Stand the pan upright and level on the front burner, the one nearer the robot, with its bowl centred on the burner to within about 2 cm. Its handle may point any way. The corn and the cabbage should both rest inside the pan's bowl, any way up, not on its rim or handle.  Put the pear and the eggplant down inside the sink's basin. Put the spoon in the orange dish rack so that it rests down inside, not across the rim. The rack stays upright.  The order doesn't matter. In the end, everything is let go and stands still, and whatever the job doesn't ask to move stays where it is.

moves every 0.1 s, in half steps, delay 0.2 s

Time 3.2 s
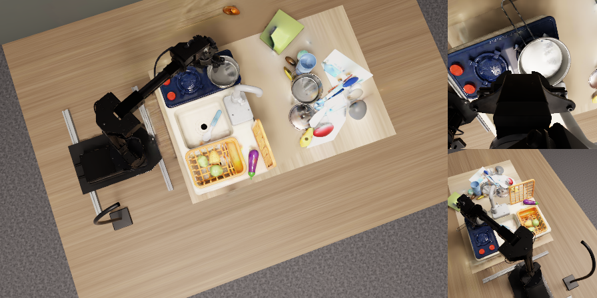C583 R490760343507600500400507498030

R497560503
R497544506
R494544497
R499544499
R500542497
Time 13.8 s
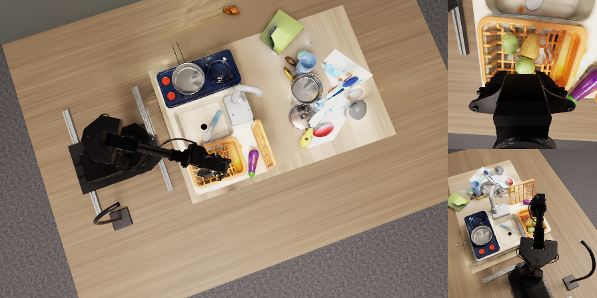C583 R494773271499600500408499460043

hold
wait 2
R499528501
R499558504500498500500
R497550506
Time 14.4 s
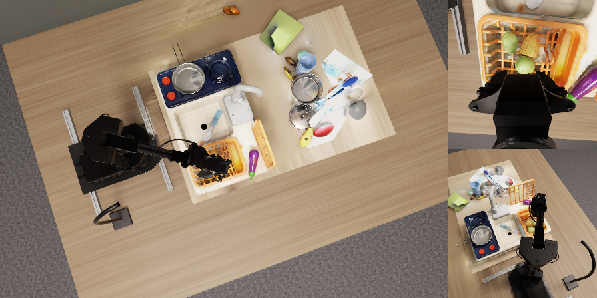C583 R495773271499600500408499460043

R492546506
R497546506
R496544504
R494536506
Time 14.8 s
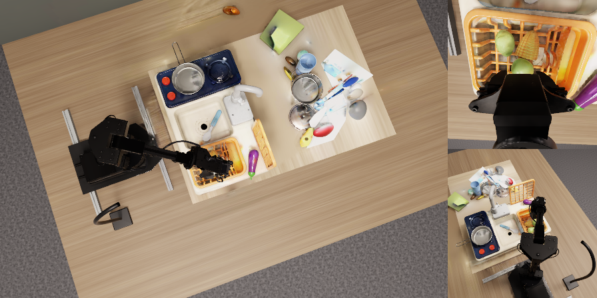C583 R496782271500600500408500460043

R496522504
R496516504
R497510503500500500494
R496508504500500500494
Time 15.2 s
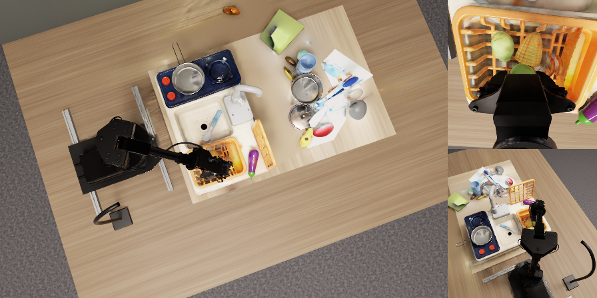C583 R496786271499600500408499460043

R496506504500500500488
R497506503500500500488
R497506503500500500488
R497506503500500500488
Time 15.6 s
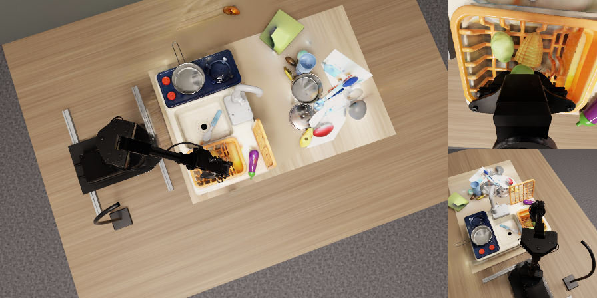C583 R495787271499600500408499460035

R497504503500500500494
R497504503500500500494
R501486501500500497494
R508466500499500496504
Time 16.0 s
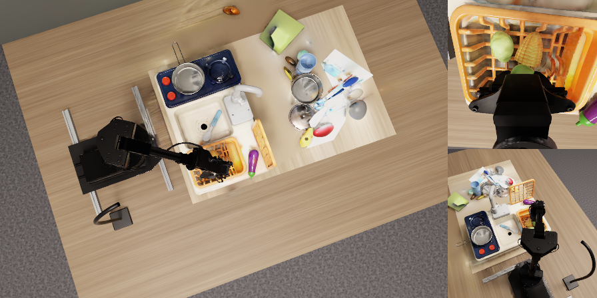C583 R496787271500600500408500460035

R504446501
R504428501
R507420501
R510416501499498493500
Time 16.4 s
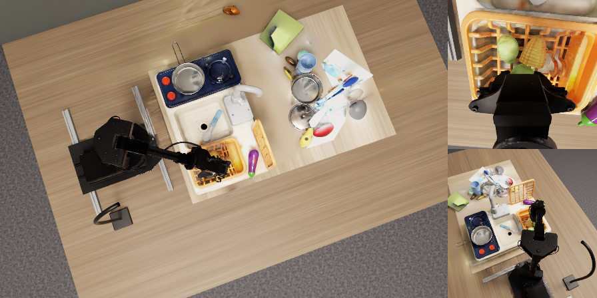C583 R493782271496600500409497460035

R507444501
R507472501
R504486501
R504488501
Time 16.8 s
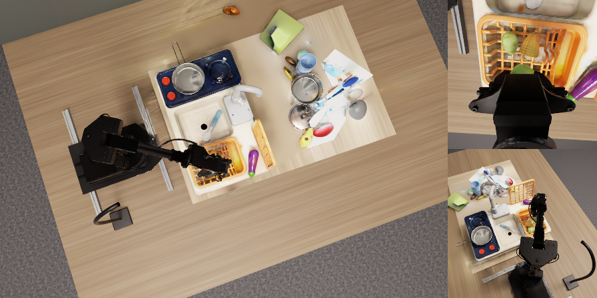C583 R494773271499600500409499460035

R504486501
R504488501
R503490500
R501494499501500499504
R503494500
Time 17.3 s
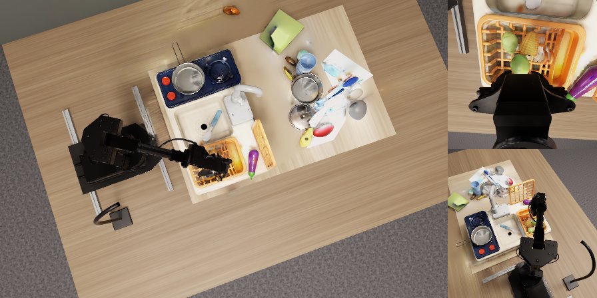C583 R495772271499600500409499459029

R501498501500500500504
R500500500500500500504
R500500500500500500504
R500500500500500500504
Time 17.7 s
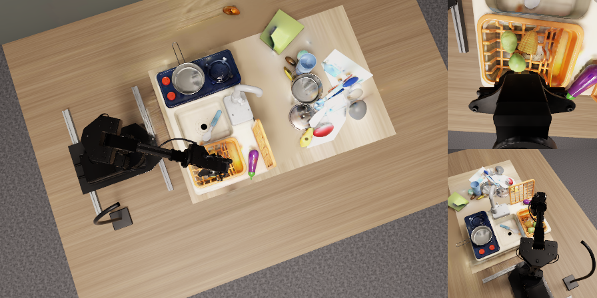C583 R495771271500600500409499459020

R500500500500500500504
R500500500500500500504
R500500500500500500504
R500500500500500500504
